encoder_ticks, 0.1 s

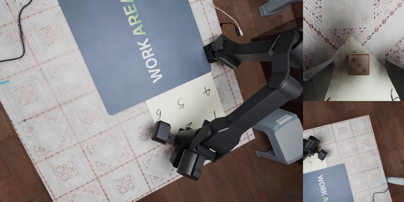R joints 36 94 57 -35 -2 -7, 275 205 46, 22 21 -95, 68 -74 -1, 66. Camera 420 -87 747, -19 19 -96, -88 39 25
2452,3123,2693,1655,2021,1973,66

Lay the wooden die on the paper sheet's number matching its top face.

2452,3093,2766,1551,2021,1973,86
